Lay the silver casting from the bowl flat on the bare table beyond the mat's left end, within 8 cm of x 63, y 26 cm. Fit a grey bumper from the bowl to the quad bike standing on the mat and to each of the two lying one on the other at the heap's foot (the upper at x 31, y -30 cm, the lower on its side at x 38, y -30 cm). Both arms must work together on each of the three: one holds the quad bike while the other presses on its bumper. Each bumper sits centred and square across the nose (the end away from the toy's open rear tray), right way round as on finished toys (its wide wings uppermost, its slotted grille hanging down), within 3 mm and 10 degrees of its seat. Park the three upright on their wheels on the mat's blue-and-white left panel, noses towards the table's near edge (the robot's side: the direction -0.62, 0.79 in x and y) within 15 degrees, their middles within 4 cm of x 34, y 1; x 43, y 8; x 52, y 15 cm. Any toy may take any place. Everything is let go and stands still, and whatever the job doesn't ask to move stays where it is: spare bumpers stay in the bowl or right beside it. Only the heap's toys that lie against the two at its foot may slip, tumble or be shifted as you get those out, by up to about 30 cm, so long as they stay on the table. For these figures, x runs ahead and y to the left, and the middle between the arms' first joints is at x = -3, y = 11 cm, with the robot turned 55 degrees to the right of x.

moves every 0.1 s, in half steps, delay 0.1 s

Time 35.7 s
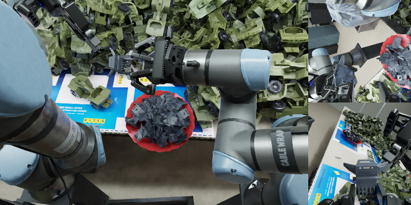C558 R478597343412533534515450585037 L463593354563555445473582550040

R500502500403536537490
R500502500437524523490
R500502500466512512490
R500502500483506507490
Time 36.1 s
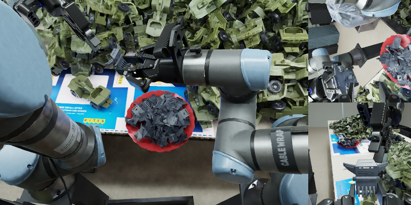C558 R478597343412533534535496594037 L463593354563555445472582550040

R500500500492502503490
hold
hold
hold
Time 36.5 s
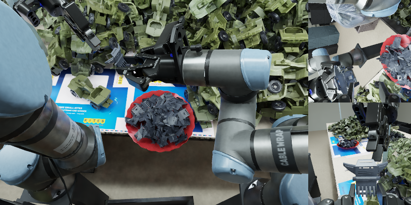C558 R478597343412533534536502593037 L463593354563555445472582550040

hold
L498504500502502500500
L494518499506506501500
L489538498515514504500
L481564497523522506500
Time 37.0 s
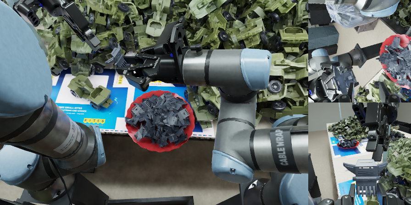C558 R478597343412533534536502593037 L463594354562556445473581551040

L475590498534532508500
L466612502544542511500
L458632505553552513500
L451646512560560516500
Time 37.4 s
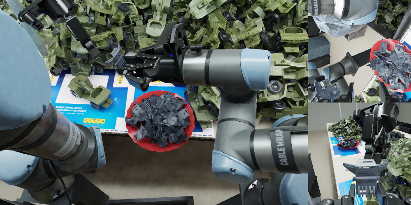C558 R478597343412533534536501593037 L460603354554565446477573564040

L445654520564566517500
L440658529567570521500
L435654536567574525500
L434648542568574527500
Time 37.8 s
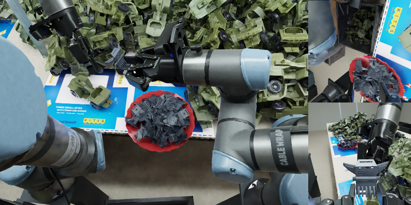C558 R478597343412533534536501593037 L454621356535581453493552585040

L435636548568574529500
L438620551566574531500
L440604553562572532500
L446586552559568535500
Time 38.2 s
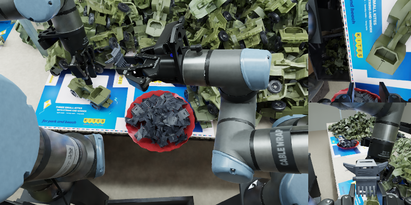C558 R478597343412533534536501593037 L446638362512595471516527595040

L450570549554562533500
L457554544550554532500
L462540537544548529500
L469528530537540526500
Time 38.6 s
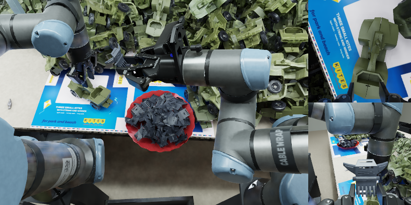C558 R478597343412533534536501593037 L440648368494600493539509592040

L475520522530532521500
L482512515521522517500
L489508508514514510500
L495504505507508507500
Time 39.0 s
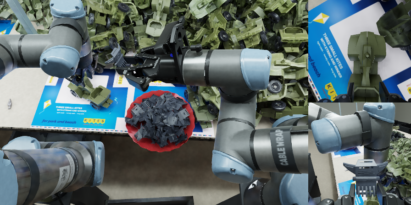C558 R478597343412533534536501593037 L437650371485598508551501586040

L498502500505504503500
hold
hold
hold
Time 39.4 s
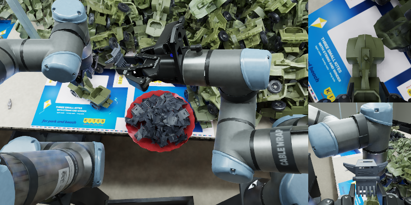C558 R478597343412533534536501593037 L436651372483598511553500585040

hold
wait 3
L497514505
L492546514
L487588520
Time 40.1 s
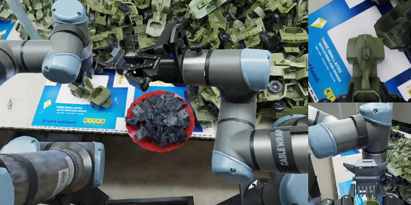C558 R478597343412533534536501593037 L436651371483598511554499584040

L481622521
L478634516
L481618507
L486584502
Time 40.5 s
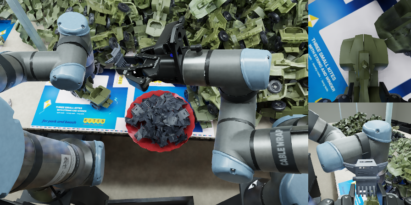C558 R478597343412533534536501593037 L434663374483598511554500584040

L492552499
L496528499
L498514498
L498506500
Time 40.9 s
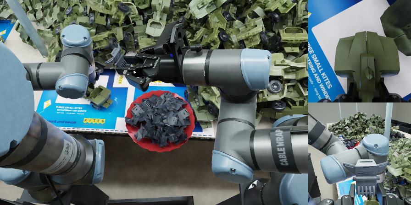C558 R478597343412533534536501593037 L433672374483598511554500584040

hold
hold
L500496500
L500494500
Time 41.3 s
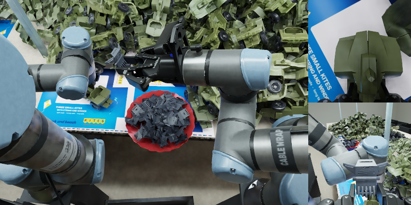C558 R478597343412533534536501593037 L433673374483598511554500584040

L500494500
L500496502
hold
hold
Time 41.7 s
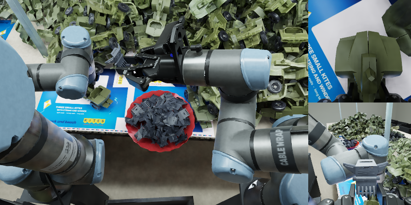C558 R478597343412533534536501593037 L433672374483598511554500584040

hold
hold
L500500500500500502460
L500500500500500502460
L500500500500500502460
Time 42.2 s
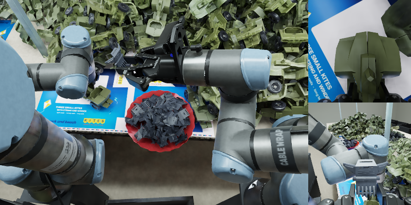C558 R478597343412533534536501593037 L433672374483598511554500584040

hold
L500500500500500500475
L500500500500500500481
L500500500500500500481
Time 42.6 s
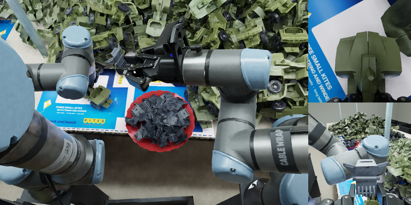C558 R478597343412533534536501593037 L433672374482598511553500585019

L500500500500500500481
L500500498500498498490
L502496498499490496490
L501488496499478494490
L503480491498464490490
L502470489498450488490
L504460485497436484490
L505452481495424483490
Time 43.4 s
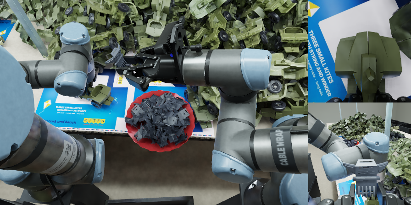C558 R478597343412533534536501593037 L433670373484598509542499591019

L508444474495414483490
L509436468493406481490
L512428461491400481490
L513424457489396484490
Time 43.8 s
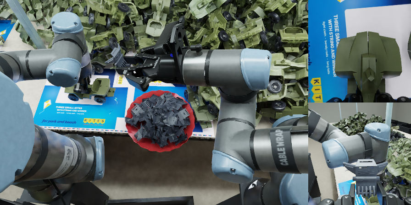C558 R478597343412533534536501593037 L434664370490599502509499600019

L516420453487394484490
L517418448485396486490
L519420446486400488490
L519422446484406489490
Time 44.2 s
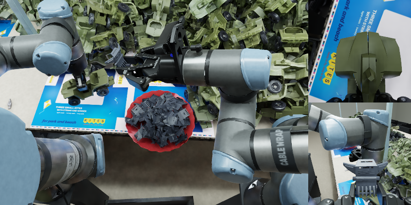C558 R478597343412533534536501593037 L436655365498600494466505594019

L518428450486416490490
L517438455486426492490
L516448461489440494490
L511462472491456497490
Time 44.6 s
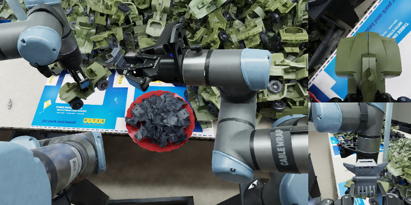C558 R478597343412533534536501593037 L438646359505599489435512575019

L507474481494472499490
L504486489496484499490
L503492493498492500490
L502496498
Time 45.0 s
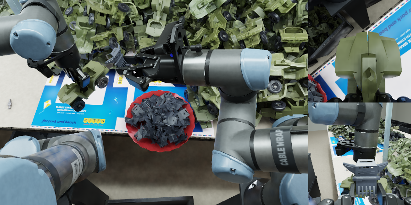C558 R478597343412533534536501593037 L439642356508599487425515565019

hold
hold
hold
hold
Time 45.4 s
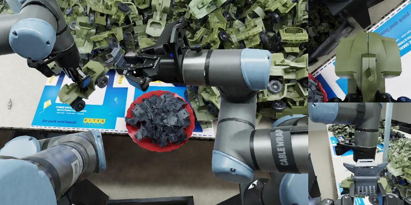C558 R478597343412533534536501593037 L439642356508599487424515564019

hold
L500500500500498498490
L500498500498490498490
L502496502495480497490
L504492501491466497490
L507490503489454496490
L509486505485440496490
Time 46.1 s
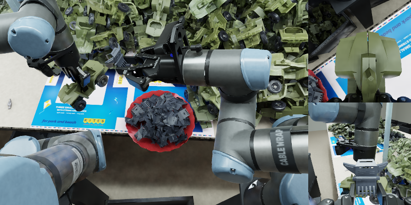C558 R478597343412533534536501593037 L440641356510598486420516558019

L511484506481428497490
L511480506477418496490
L512476508473408497490
L514474510469402497490
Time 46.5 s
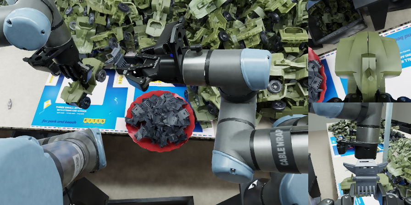C558 R478597343412533534536501593037 L441640357516597482408521533019

L514470512465396498490
L515468514463394498490
L515466514462394501490
L513464516460394501490
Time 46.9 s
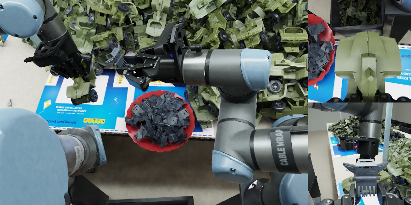C558 R478597343412533534536501593037 L443636358525594478403523489019

L513464516458398501490
L511464516458402501490
L509466517458408501490
L509468517460414501490
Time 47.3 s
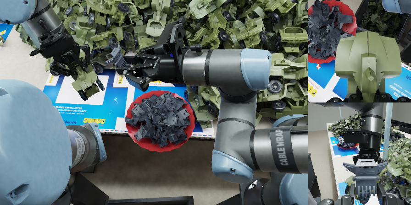C558 R478597343412533534536501593037 L444632360535590475417517446019

L507472517462424501490
L505476515468436501490
L504480513472448501490
L502484510480462501490
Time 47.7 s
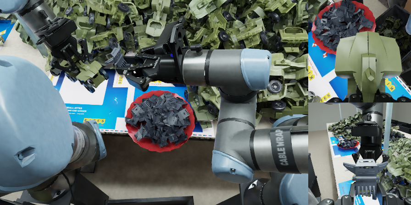C558 R478597343412533534536501593037 L445628362543587474439506421019

L501490506486476500490
L501494504492486499490
L500498502496492501490
hold
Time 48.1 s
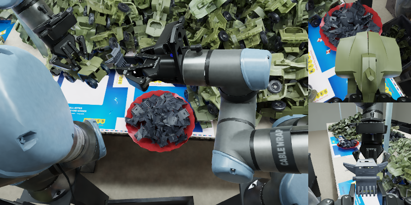C558 R478597343412533534536501593037 L445627363546585474449501414019

hold
hold
hold
R484530511497506494490
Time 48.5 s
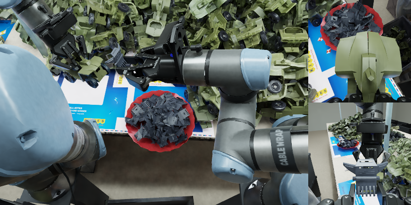C558 R478597343412533534536501593037 L445627363546585474451500413019

R451594533493520483490
R422660552491534471490
R418674553491536469490
R436642541494530475490
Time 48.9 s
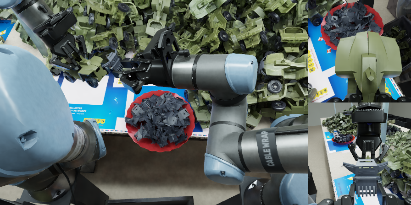C558 R473606346416539538542501591037 L445627363546585474451500413019

R460596525497520482490
R478552514498510490490
R489526506499506496490
R494510503
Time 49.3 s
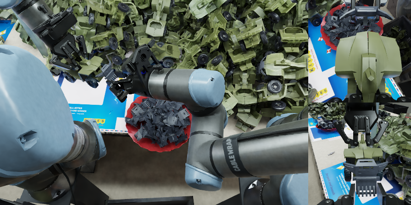C558 R467620350424547546551499586037 L445627363546585474451500413019

R496504501
R498500500
hold
hold
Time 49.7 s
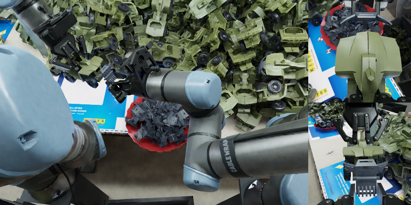C558 R467622350425547546552499585037 L445627363546585474451500413019

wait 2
R496500501500496500490
R492500503498494498490
R490502504498494498490
R489504506498494498490
R489506506
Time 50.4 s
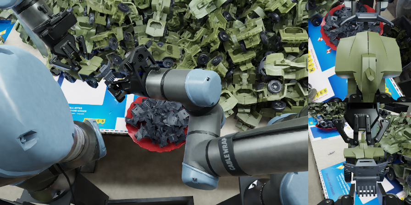C558 R466621350424547545551499586037 L445627363546585474451500413019

R489508506
R491508506
R491506506
R493506505
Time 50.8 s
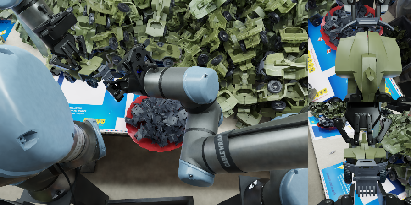C558 R465622351424548543549500587037 L445627363546585474451500413019

R493504505
R493504505
R493504505
R493504505
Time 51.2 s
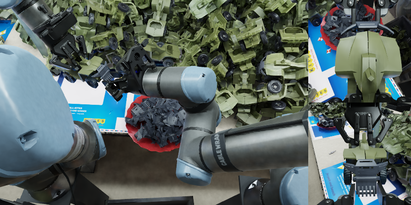C558 R464622352424548543549500587037 L445627363546585474451500413019

R493504505
R493504505
R493504505
R494504503
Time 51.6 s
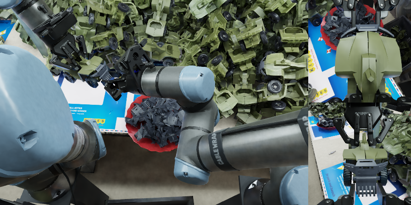C558 R463623352424548543549500587037 L445627363546585474451500413019

R496502503
hold
R500502500
R502500500
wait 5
R502502500500500498516
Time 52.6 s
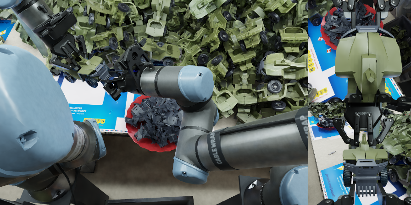C558 R462623352424548543549500587037 L445627363546585474451500413019

R502502500500500498516
R502502500500500498516
R502502500500500498516
R502502500500500500513
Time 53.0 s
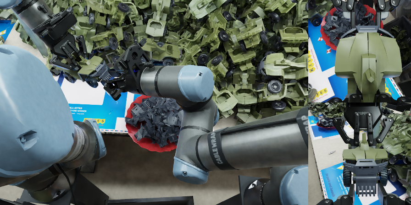C558 R463623352424548543549500587045 L445627363546585474451500413019

hold
hold
hold
hold
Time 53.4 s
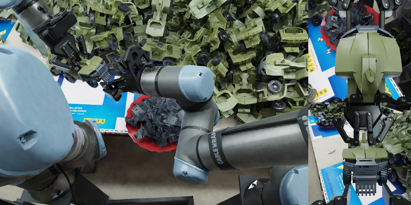C558 R463623352424548543549500587052 L445627363546585474451500413019

hold
hold
hold
hold
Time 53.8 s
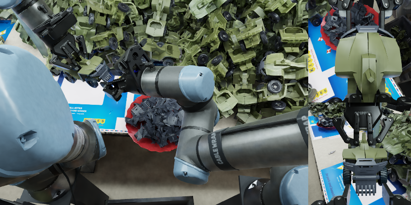C558 R463623352424548543549500587052 L445627363546585474451500413019

R504492497498502502500
R514472489491504508500
R531444478480510516500
R551414465468516526500
R573390453457520536500
R592376446449524543500
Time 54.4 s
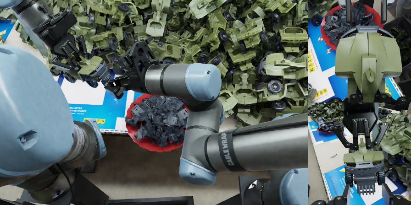C558 R466617350423547543552508585052 L445627363546585474451500413019

R610374441441526549500
R619380439438526551500
R622394441435524550500
R614412446439520547500
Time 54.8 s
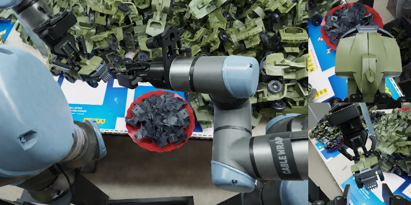C558 R478602343419541541556537574052 L445627363546585474451500413019

R600432454448516539500
R575454467460512529500
R549472477473508519500
R528484487484504511500
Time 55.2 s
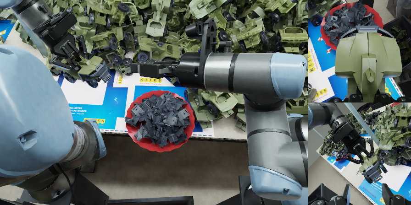C558 R490593338415536539552561559052 L445627363546585474451500413019

R515492493491502506500
R508496497
R504498497
hold
